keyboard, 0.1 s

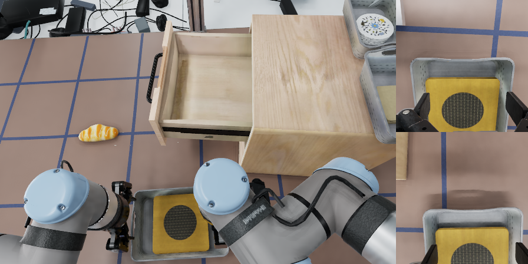R 15 651 77, 0 100 -1, 6 -1 -100, 88. L -200 657 68, 6 100 0, -5 1 100, 88. Camera 807, -5 91 42, 100 5 0

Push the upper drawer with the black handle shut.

R> d4 r12 L> a7 r19 w2 l2
